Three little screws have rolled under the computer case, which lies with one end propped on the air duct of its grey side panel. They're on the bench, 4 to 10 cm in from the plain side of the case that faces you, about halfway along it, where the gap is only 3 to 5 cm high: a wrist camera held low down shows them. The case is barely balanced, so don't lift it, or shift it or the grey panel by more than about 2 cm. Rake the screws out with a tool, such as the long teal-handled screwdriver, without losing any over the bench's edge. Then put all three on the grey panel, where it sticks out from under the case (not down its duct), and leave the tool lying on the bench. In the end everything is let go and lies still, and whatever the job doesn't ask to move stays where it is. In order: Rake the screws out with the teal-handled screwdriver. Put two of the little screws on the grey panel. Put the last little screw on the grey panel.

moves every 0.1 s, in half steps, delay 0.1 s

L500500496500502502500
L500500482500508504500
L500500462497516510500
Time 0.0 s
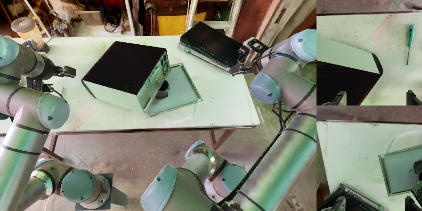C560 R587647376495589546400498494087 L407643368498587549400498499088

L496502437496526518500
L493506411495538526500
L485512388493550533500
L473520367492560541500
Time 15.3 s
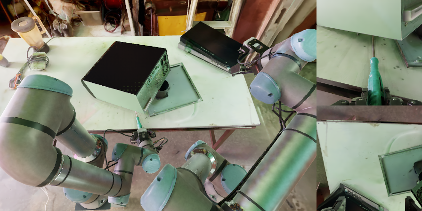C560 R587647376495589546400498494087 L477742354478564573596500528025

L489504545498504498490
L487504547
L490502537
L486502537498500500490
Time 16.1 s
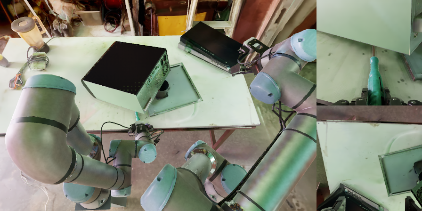C560 R587647376495589546400498494087 L474743364479566572596501527025

L469500509498482498490
L464500500498478498490
L461500492498476498490
L459498488500474498490
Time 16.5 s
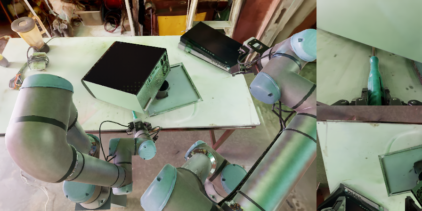C560 R587647376495589546400498494087 L470743365474566570594500534025

L459498484500474500490
L460498482500474500490
L462498480498474500490
L462498480498474498490
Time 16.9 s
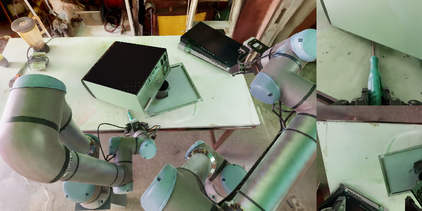C560 R587647376495589546400498494087 L465743363467567567590501544025

L462498478498474498490
L462498478498474498490
L462498476498474498490
L462498476500472498490
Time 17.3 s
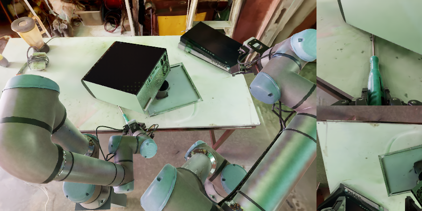C560 R587647376495589546400498494087 L460743360460567562585501553025

L464498474500472498490
L464498474500472498490
L467498473498474498490
L467498471498474498490
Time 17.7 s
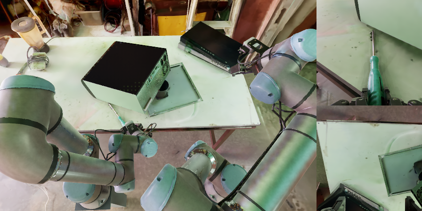C560 R587647376495589546400498494087 L456743357454568557578500563025

L469500471498474498490
L469500471498474498490
L471500471500476498490
L473498471500476498490
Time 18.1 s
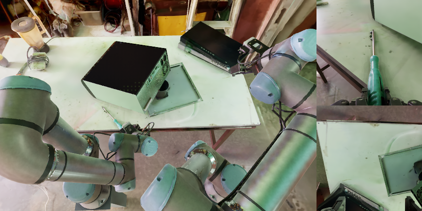C560 R587647376495589546400498494087 L452743353448568552571500570025

L477498474500480498490
L480498476500482498490
L486498482500486498490
L491498487500488500490
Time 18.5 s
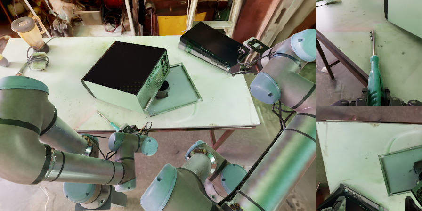C560 R587647376495589546400498494087 L449743350445569547565500576025

L494488497500496500490
L493478505
L479448528500504500490
L465422549502508502490
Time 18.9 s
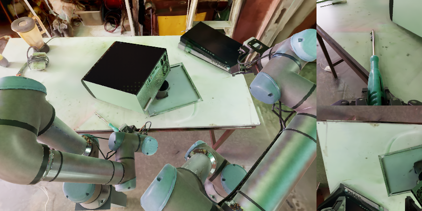C560 R587647376495589546400498494087 L447741350444569546564500577025

L447394571502508502490
L431376588504506502490
L431382582
L436396574
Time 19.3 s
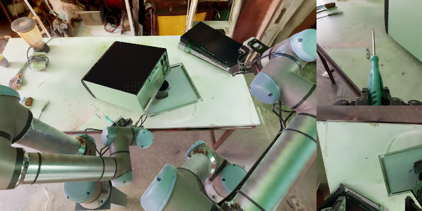C560 R587647376495589546400498494087 L441729358445568548566501575025

L453426552
L471452533
L484472518
L493484509
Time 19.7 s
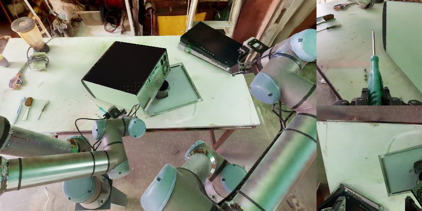C560 R587647376495589546400498494087 L436721364444567549566500575025

L497492506
L498494504
L500496502
hold
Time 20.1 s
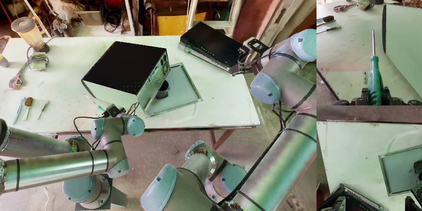C560 R587647376495589546400498494087 L435720365444567549566500575025

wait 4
L500504502
L495510506
L488520515498498500490
L477530526496496500490
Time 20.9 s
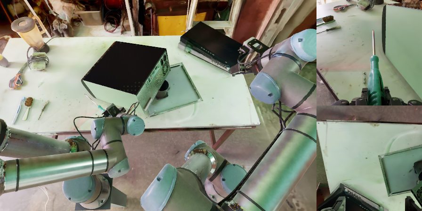C560 R587647376495589546400498494087 L435720365445567549566500575025

L464542537496494498490
L451552545496492498490
L434558552496490496490
L418564556496490496490
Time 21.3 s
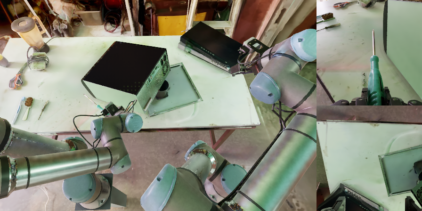C560 R587647376495589546400498494087 L431725370444569547564500577025

L400566556496488498490
L384566555498488498490
L370564549498486498490
L359558540500486500490
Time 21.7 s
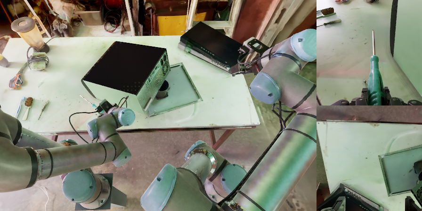C560 R587647376495589546400498494087 L420733377443570543560500580025

L352554529500486500490
L349546519502486502490
L353540507502488504490
L361532498502488504490
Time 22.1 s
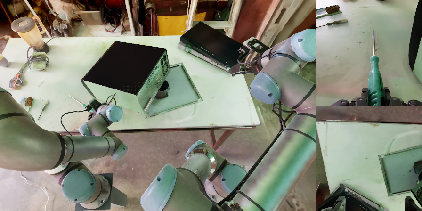C560 R587647376495589546400498494087 L403739380441570540555500583025

L376526492502490504490
L397520488502492504490
L423514488502494504490
L449508491
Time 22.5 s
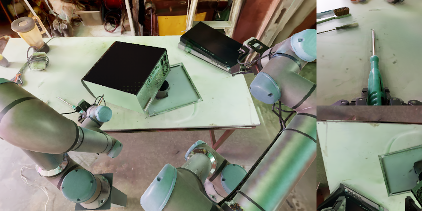C560 R587647376495589546400498494087 L389742380438569538552500585025

L471506493
L484504494
L492502497
L494502497
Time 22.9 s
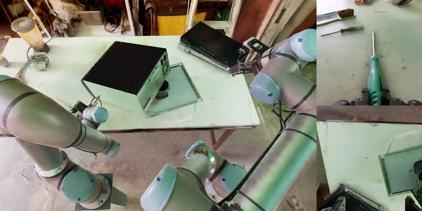C560 R587647376495589546400498494087 L385743379437568538551500586025

L496500498
hold
L498500498500500500536
L500500500500500500536
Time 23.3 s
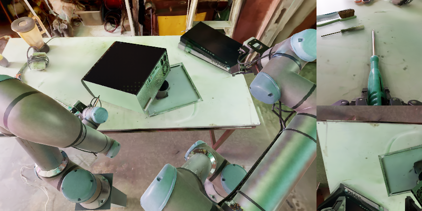C560 R587647376495589546400498494087 L385743379437568538551500586025

L500500500500500500536
L500500500500500500536
L502494500500500498529
L502490500500500498515
